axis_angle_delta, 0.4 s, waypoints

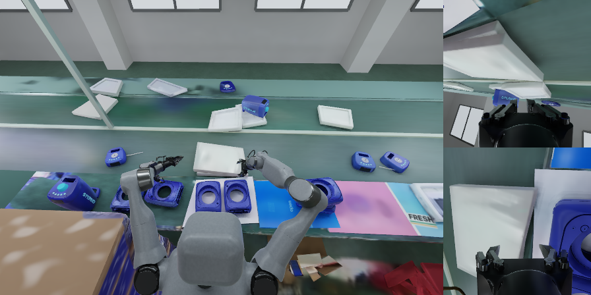R 640 -138 144, 37 40 -84, -90 -8 -43, 75. L 708 265 179, 75 -53 -40, 49 85 -19, 16. Camera -64 -68 1191, 65 4 -76, 4 -100 -1

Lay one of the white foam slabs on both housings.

right position: 9.8 -7.5 -1.7; rotation: -0.25 -0.96 -0.11 9.0; gripper: 7.6
left position: 4.1 -1.0 -3.5; rotation: 0.79 -0.20 -0.58 41.0; gripper: 1.5
